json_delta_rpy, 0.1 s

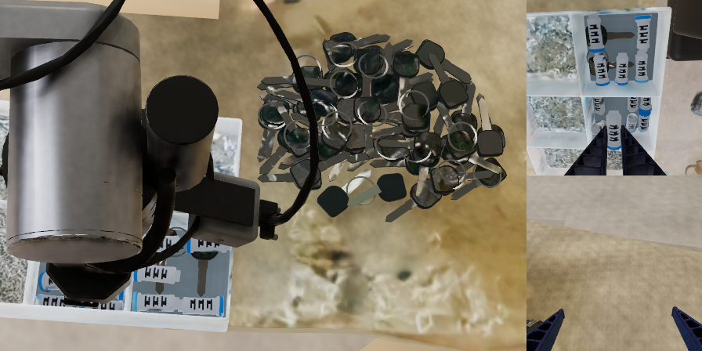R 542 -318 146, 80 21 -57, 26 -96 1, 103. L 311 92 79, 0 0 -100, -100 1 0, 15. Camera 151 7 854, 27 -4 -96, 5 -100 6

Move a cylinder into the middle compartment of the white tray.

{"left": {"position": {"x": 0.6, "y": 3.1, "z": -11.3}, "rotation": {"roll": 0.2, "pitch": -0.1, "yaw": 0.1}, "grip": 0.00}}
